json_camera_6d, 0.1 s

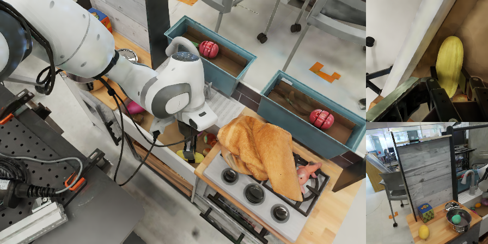R 30 109 872, 6 78 62, 14 -62 77, 32. Camera 766, 0 -44 -90
{"arm": {"position": [0.030, 0.109, 0.872], "rotation": [-0.988, -0.041, 0.149, 0.142, -0.625, 0.768], "gripper": 0.032}}

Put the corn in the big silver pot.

{"arm": {"position": [0.028, 0.101, 0.862], "rotation": [-0.988, -0.040, 0.152, 0.143, -0.623, 0.769], "gripper": 0.000}}
